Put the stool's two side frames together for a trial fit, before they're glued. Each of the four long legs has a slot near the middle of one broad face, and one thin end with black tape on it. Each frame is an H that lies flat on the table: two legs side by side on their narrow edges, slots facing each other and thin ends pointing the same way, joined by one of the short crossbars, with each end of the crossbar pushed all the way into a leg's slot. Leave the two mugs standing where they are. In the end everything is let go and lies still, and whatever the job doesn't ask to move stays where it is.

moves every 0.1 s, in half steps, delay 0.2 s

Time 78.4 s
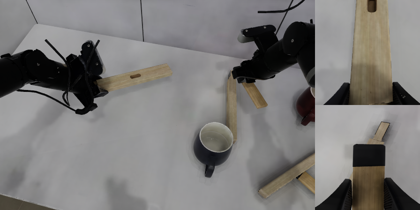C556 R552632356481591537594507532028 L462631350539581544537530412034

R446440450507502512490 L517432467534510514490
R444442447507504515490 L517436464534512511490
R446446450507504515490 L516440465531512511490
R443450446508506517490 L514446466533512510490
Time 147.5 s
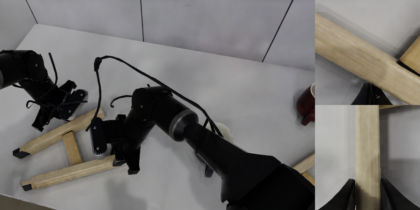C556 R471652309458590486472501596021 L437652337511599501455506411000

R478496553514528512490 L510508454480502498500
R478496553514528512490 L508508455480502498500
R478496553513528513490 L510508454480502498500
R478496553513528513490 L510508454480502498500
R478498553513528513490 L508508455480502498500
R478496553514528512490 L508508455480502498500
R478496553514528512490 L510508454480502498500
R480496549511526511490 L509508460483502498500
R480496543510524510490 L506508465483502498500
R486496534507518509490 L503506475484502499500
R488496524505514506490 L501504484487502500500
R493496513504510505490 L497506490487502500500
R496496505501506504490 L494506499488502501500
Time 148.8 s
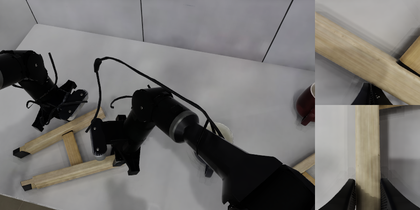C556 R471652308458590487472501596021 L437652337512599501455506411000

R495496504500504503490 L494504499491500502500
R498498501 L494504502494500502500
R497496502 L496504501
R497498502 L496504501
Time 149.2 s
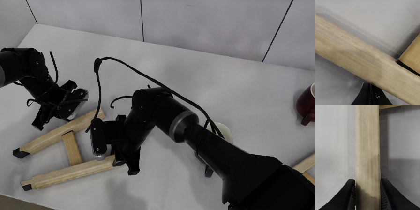C556 R471652308458590487472501596021 L437652337511599498455503411000

R497498502500504503534 L496504501
R497496502500504503534 L496504501
R497496502500504503527 L494504502
R491484502504504505508 L497498510
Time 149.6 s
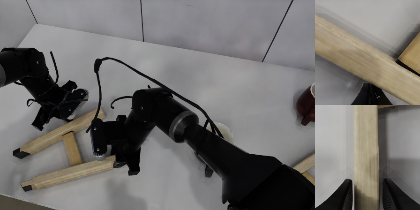C556 R471653308458590486472502596037 L437653336511599496454501411000

R490480503505502506500 L497496512
R490480503505502506500 L497496512
R491480502 L497496512
R492486499 L499498511
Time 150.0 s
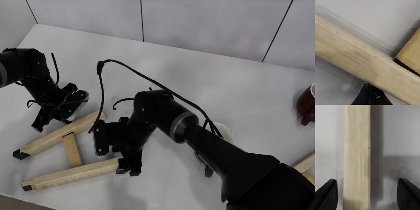C556 R472654309458590487474502596054 L437653336511599494454499411000

R496494498 L499498508
R498490497 L493498518
R499484498502498503500 L486496528
R497456500508498507500 L479478539504500499500
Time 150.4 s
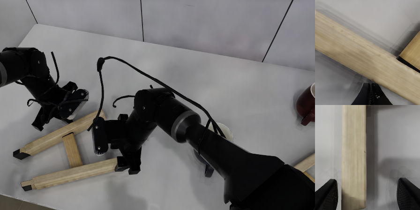C556 R471652309457589488474500597054 L437653337511599495454500411000

R497432500513498510500 L475462542509500498500
R510418497517500509500 L472432529516500498500
R524414494519502508500 L473410518522498498500
R546434487515502503500 L460412498521490501500
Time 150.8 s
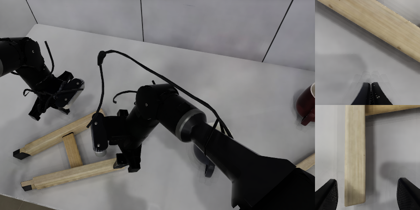C556 R471645309454588492475496597054 L434649344512599500455505411000

R567456481512504496500 L445424484518484504500
R577472481511504491500 L435444475515480506500
R584482481509504488500 L429460464511476507540
R584486478510504487500 L427468455509472508540
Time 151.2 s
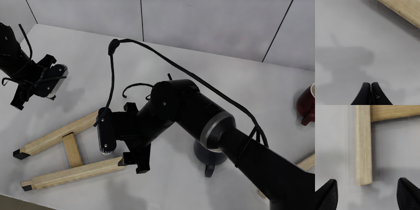C556 R477633306451587499477488597054 L427636346511598514460517410000

R586488474510504487500 L423470453509470508540
R562494485508502491500 L449480466506480505523
R556496484507502492500 L456484466506480505510
R555500483507502492500 L459486463505480506500
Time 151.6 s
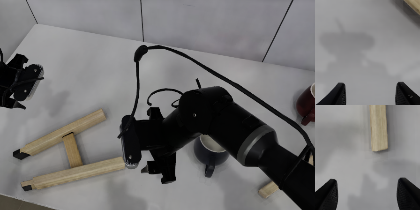C556 R491629300456590504479485597054 L414630340503598522474522406051

R558500480507502489500 L458486462506480505500
R551500484505502491500 L461486467506482505500
R543500490505502491500 L468490472505486504500
R531502494505502494500 L480492480504490502500
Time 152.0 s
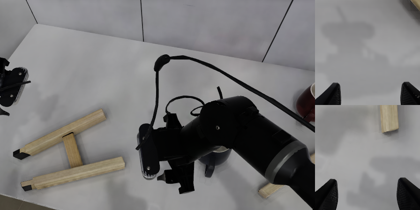C556 R498629297458591507481484597054 L409628335499597524480524405053

R526504495504500495500 L482494483502490503500
R525504496504500495500 L486496485502492503500
R525504496504500495500 L487496483504492502500
R523504497504500495500 L487498483504492502500
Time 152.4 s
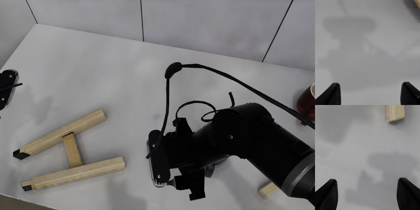C556 R502628295460591508481483597054 L405626333496596526485525404053

R523504497504500495500 L488496484504492502500
R523504497504500495500 L486496485504492502500
R517504499 L490498490501494502500
R512504503 L494498492
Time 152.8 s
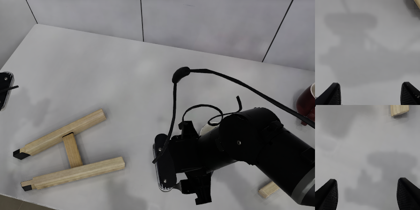C556 R505628293461592509482483597054 L403625330494596527489527404053

R509504505 L498500494
R508504507 L499500496
R508504507 L499500496
R508504507 L499500496
R506502505 L501500494
R505502504 L501500494
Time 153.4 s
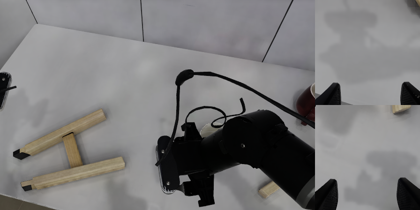C556 R506628293462592510482482597054 L402625330493596528490527404053

hold
hold
hold
hold
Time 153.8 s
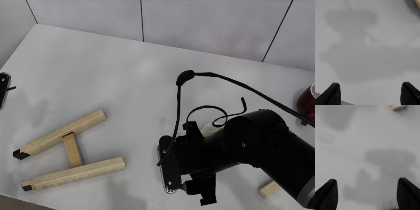C556 R507628293462592510481482596054 L402625330493596528490527404053

hold
hold
hold
hold
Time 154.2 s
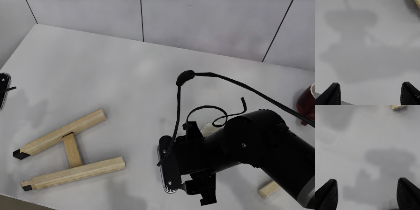C556 R507628293462592510481482596054 L402625330493596528490527404053

hold
hold
hold
hold
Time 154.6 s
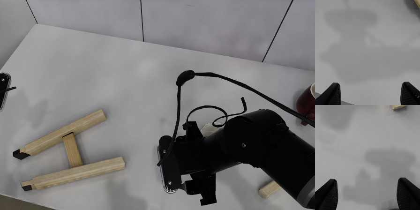C556 R507628293462592510481482596054 L402625330493596528490527404053

hold
hold
hold
hold
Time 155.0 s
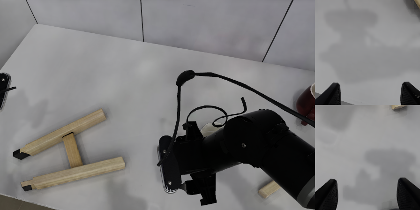C556 R507628293462592510481482596054 L402625330493596528490527404053

done
